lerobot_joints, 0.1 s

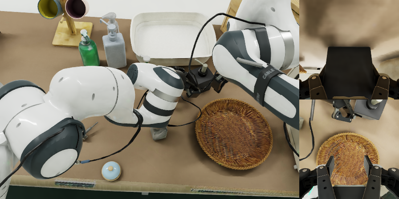R joints 6 -15 11 -126 2 112 -27, 453 -238 213, 3 -2 -100, 69 -72 4, 58. L joints -40 39 -13 -92 -96 172 -70, 579 -193 34, 37 -71 -60, 88 47 -1, 70. Camera -3 1 851, 52 -1 -86, 4 -100 4
{"right_j1.pos": 5.7, "right_j2.pos": -15.1, "right_j3.pos": 10.6, "right_j4.pos": -125.9, "right_j5.pos": 1.7, "right_j6.pos": 111.8, "right_j7.pos": -27.2, "right_grip.pos": 66, "left_j1.pos": -40.4, "left_j2.pos": 38.6, "left_j3.pos": -12.5, "left_j4.pos": -91.9, "left_j5.pos": -96.1, "left_j6.pos": 172.3, "left_j7.pos": -69.6, "left_grip.pos": 80}

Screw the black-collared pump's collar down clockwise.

{"right_j1.pos": 6.8, "right_j2.pos": -17.3, "right_j3.pos": 8.9, "right_j4.pos": -126.5, "right_j5.pos": 2.4, "right_j6.pos": 109.3, "right_j7.pos": -37.9, "right_grip.pos": 66, "left_j1.pos": -44.0, "left_j2.pos": 44.2, "left_j3.pos": -11.4, "left_j4.pos": -83.6, "left_j5.pos": -93.9, "left_j6.pos": 178.4, "left_j7.pos": -75.8, "left_grip.pos": 35}
